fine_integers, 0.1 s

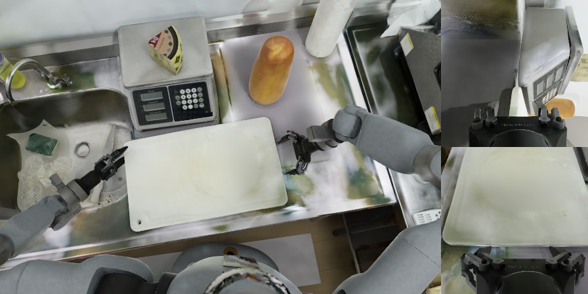R 434 -115 262, -16 51 -85, 95 30 0, 102. L 392 406 252, 80 -57 -19, 16 -11 98, 62. Camera 87 41 1405, 30 4 -95, 13 -99 0
43420,-11501,26215,-15669,-21438,-4545,10180,39241,40571,25202,16168,8286,6809,6230

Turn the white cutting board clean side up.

43761,-12617,27077,-15752,-21390,-4567,10180,39257,40579,25212,16179,8292,6805,6332
